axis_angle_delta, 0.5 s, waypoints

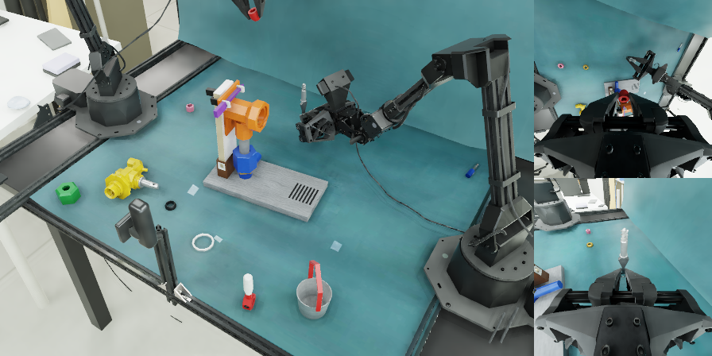R 199 28 69, 32 89 -33, 94 -33 2, 6. L 157 146 319, 3 -35 -94, 14 -93 35, 22. Camera -682 -439 796, 61 40 -69, 55 -84 0

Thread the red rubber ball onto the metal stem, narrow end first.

right position: 1.0 1.3 1.7; rotation: 0.98 -0.16 -0.13 3.9; gripper: 0.0
left position: 1.4 -3.0 -3.0; rotation: 0.23 0.52 0.83 22.7; gripper: 0.0
